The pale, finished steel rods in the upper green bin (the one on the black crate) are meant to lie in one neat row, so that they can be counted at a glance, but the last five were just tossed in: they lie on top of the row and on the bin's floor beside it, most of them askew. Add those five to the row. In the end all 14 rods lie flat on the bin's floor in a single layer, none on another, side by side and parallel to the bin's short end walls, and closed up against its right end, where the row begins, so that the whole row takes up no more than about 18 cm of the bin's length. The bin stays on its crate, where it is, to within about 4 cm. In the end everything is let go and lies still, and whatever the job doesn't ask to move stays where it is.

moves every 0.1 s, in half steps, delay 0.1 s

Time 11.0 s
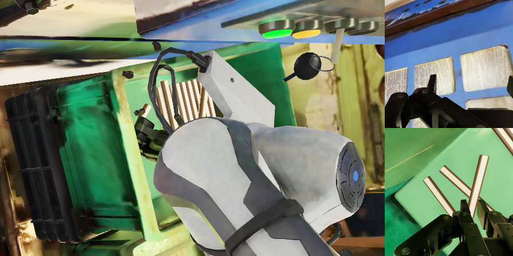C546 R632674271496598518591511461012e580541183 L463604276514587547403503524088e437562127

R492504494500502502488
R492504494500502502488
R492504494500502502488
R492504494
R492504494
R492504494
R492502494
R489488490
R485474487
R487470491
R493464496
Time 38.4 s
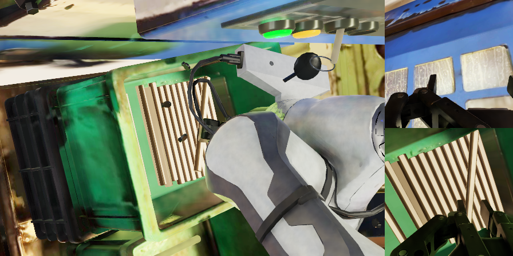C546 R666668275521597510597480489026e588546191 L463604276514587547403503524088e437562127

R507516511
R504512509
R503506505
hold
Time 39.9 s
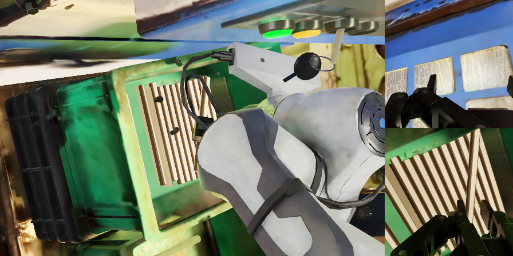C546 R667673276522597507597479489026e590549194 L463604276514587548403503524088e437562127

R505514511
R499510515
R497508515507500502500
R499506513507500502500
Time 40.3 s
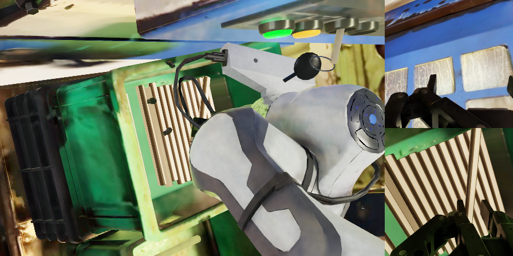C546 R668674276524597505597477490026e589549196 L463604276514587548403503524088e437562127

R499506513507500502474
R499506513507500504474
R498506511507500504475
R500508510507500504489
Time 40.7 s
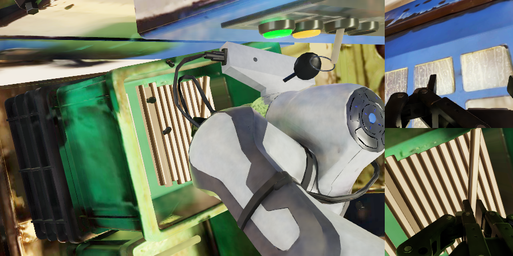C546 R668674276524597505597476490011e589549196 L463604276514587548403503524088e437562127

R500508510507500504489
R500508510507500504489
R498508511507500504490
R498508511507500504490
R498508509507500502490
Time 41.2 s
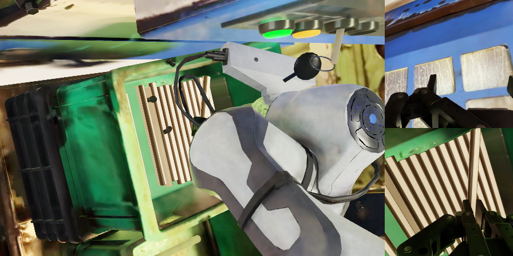C546 R668674276524597506597477489011e589549196 L463604276514587548403503524088e437562127

R498508509505498503490
R492494502505498503490
R486482495505498503490
R489476498505498503490
R494470501505500503490e476488495
R494472501505498503490e476488495
R492472502
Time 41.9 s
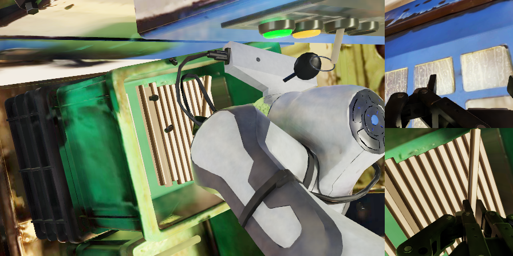C546 R668673276524597506597477488011e588549196 L463604276514587548403503524088e437562127

R490476500
R489478498
R491478496
R491478496
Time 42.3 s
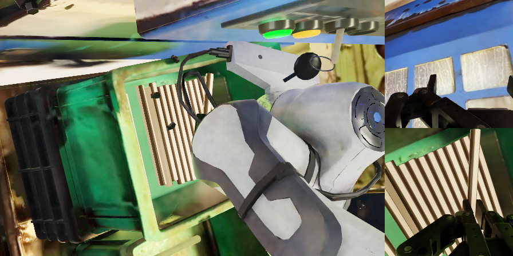C546 R668673277524597506597477488011e587549197 L463604276514587548403503524088e437562127

R491478496
R490482494
R490488492
R489496490
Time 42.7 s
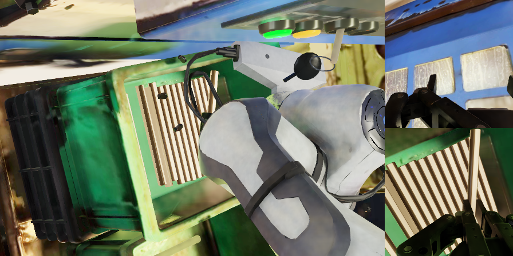C546 R669670278523597509597477489011e587548196 L463604276514587548403503524088e437562127

R487502491
R489504490
R489504490
R489504490
R490504492
R490504492
R492502492
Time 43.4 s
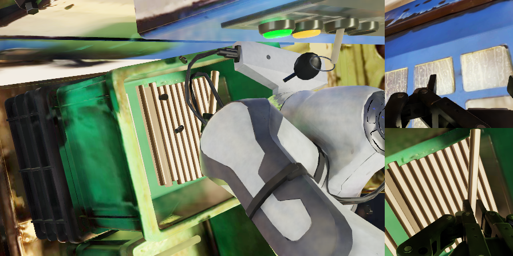C546 R668670277523597509597478489011e586548196 L463604276514587548403503524088e437562127

R492500494
R492500494
R494500493
R494500493
R495500495
R495500495
R493500496
R493500496
R465502484500492508490
R438502472499484513490
R431500469499484515490
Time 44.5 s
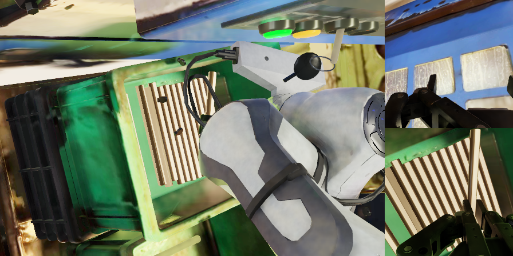C546 R666671277521597509597479491011e586548195 L463604276514587548403503524088e437562127

R417498464500478516490
R411496462500474518490
R408498459499472521490
R405498457497472521490
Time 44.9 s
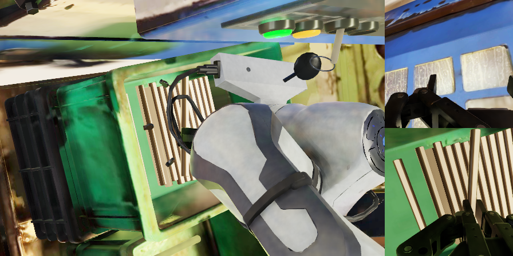C546 R653671273510599511599490505011e582544191 L463604276514587548403503524088e437562127

R405498457497470521490
R410496460497472521490
R410498460496472519490
R412498458495472520490
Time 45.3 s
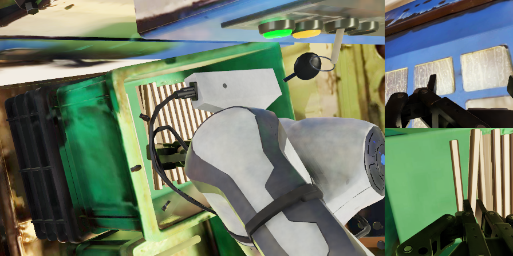C546 R639672268496600509598502520011e578541186 L463604276514587548403503524088e437562127

R437498468497480513490
R474514488498488507490
R505534505
R514538509
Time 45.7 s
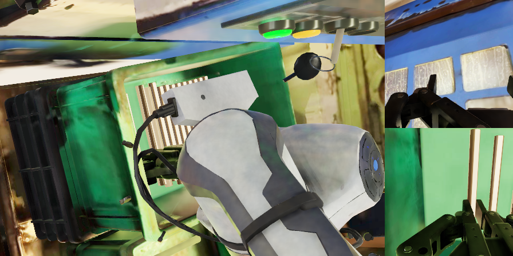C546 R631672265490599506595507529011e576540185 L463604276514587548403503524088e437562127

R515540511
R528536514501500498490
R539528517503500495490
R552522518504500491490
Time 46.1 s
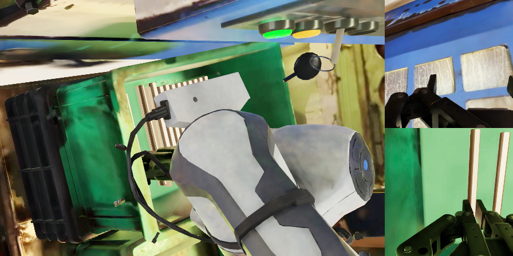C546 R631675264490599506595508530011e577541186 L463604276514587548403503524088e437562127

R558518519505500488490
R558518519503500489490
R553522516502500489490
R545522514500498490515
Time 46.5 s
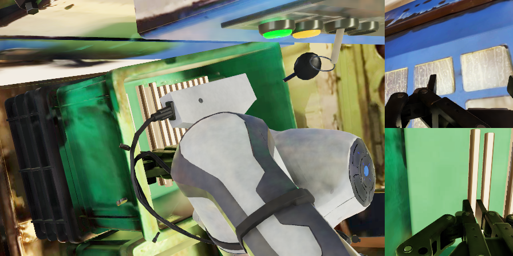C546 R635676266493599509596504529011e579541186 L463604276514587548403503524088e437562127

R538522511500498492515
R531520509498498492515
R529520508499498494506
R526520506497498495500
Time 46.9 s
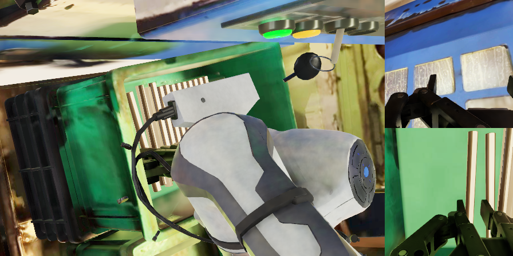C546 R637676267495599510596502529026e579542187 L463604276514587548403503524088e437562127

R526520506
R526520506
R526520506
R526520506
R526520506
R524520505
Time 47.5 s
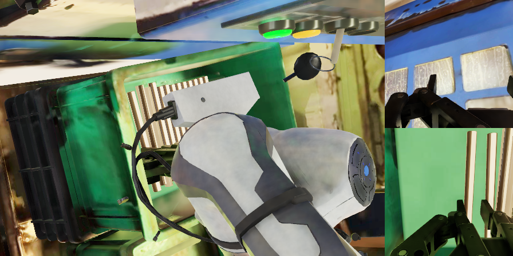C546 R638676267495599510595501530026e579542187 L463604276514587548403503524088e437562127

R505502495
R488484484
R485476489
R484468494498502500500
R467476508494502510486
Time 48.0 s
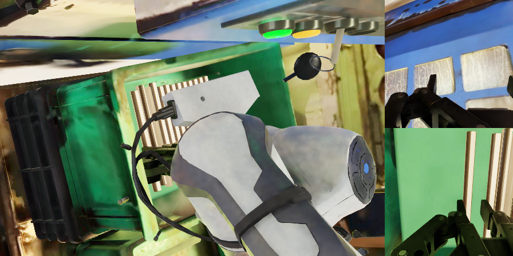C546 R638675267496599510595501531026e579542187 L463604276514587548403503524088e437562127

R450486522492504518486
R448496525493504520475
R453506526495506520488
R470522522496506515488
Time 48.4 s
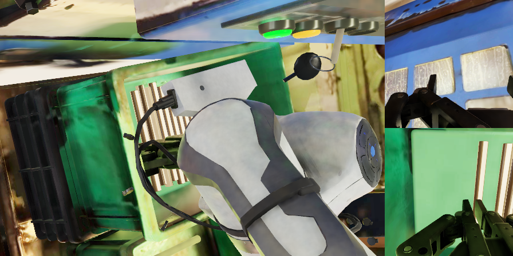C546 R632673269490599506594508532000e579542187 L463604276514587548403503524088e437562127

R482532519498506511500
R492532516500506508500
R494528516500508508500
R506518517501508506500
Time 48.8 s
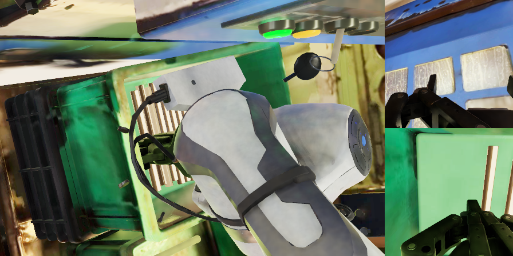C546 R631677269487599504594511532000e581543189 L463604276514587548403503524088e437562127

R516510517503508503500
R527510516504506501500
R535510516504506499500
R539510517504506499500
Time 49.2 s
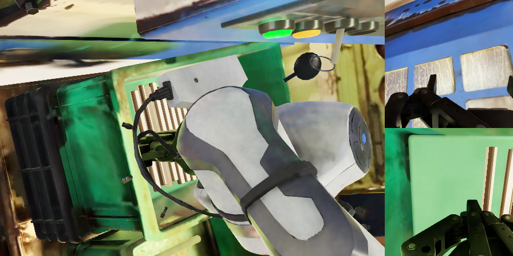C546 R634678270487599505595511531000e582544191 L463604276514587548403503524088e437562127

R543512516503504497500
R539512515
R539512515
R536512514
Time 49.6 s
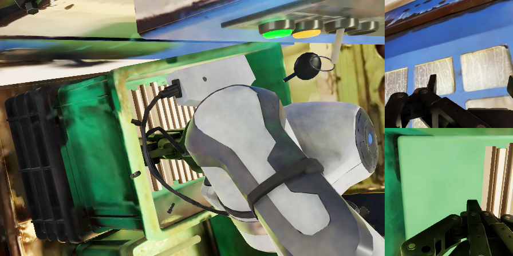C546 R637677271488599505595510530000e583545191 L463604276514587548403503524088e437562127

R534512512
R509492502
R484472494
R484474494
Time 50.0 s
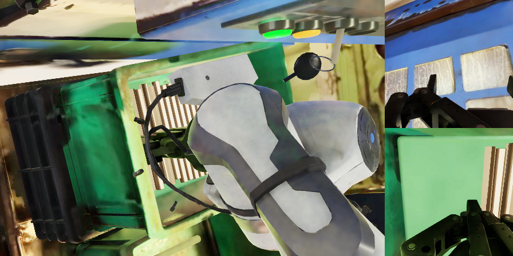C546 R637677271488599506595510530000e584545191 L463604276514587548403503524088e437562127

R484474494
R484478492
R481484490
R481486488
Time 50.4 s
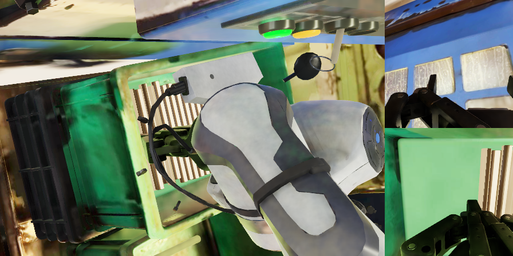C546 R638675272489599506595509530000e583544190 L463604276514587548403503524088e437562127

R483488488
R486490491
R490494494
R493496496
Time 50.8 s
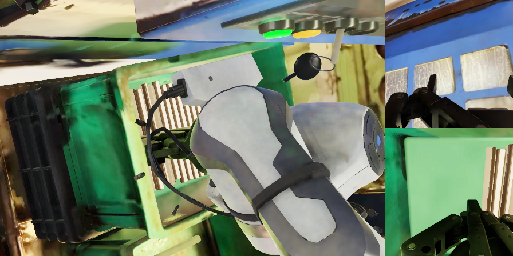C546 R636674271489599506595509530000e582543190 L463604276514587548403503524088e437562127

R493496496
R493496498
R493496498
R493496498
R493496498
R493496498
R493496498
R495496497
R497498497
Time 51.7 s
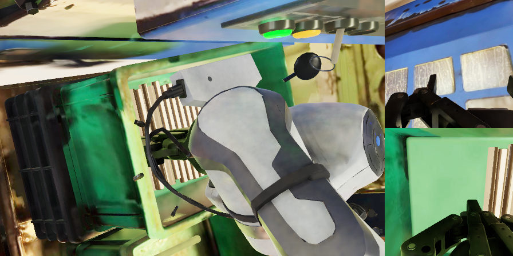C546 R636674271489599506595509530000e581543189 L463604276514587548403503524088e437562127

hold
hold
hold
hold
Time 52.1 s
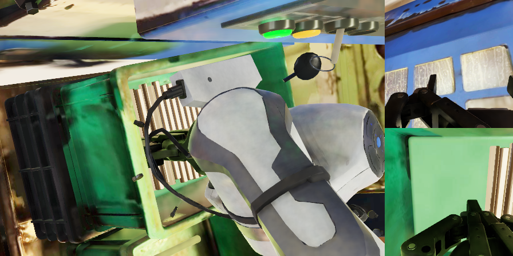C546 R635674270489599506595509529000e581543188 L463604276514587548403503524088e437562127

hold
R510466489509502502540
R520430479515502503540
R528390464522500505540
R532364453526498506540
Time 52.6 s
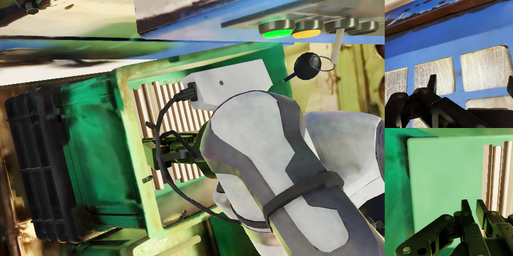C546 R638668269488599511596509527027e578541185 L463604276514587548403503524088e437562127

R532354445528496506540
R532354443530496503540
R532368445528496504535
R530380447528498504522
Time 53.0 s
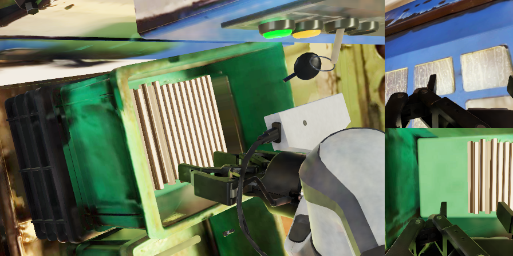C546 R643645261485596525596508527079e570536174 L463604276514587548403503524088e437562127

R521424466519496504509
R513462485513496501500
R506492501506496501500
R504506507504496501500
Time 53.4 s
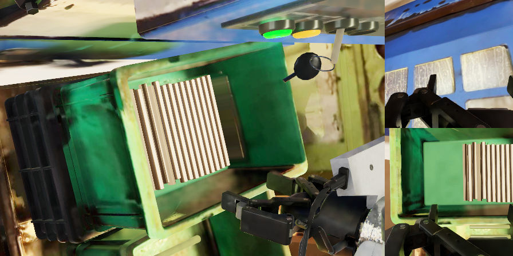C546 R645635256484594531596508527088e564535168 L463604276514587548403503524088e437562127

R504508507504496501500
R504506509504496499500
R507504511504496499500
R507502511504494499500
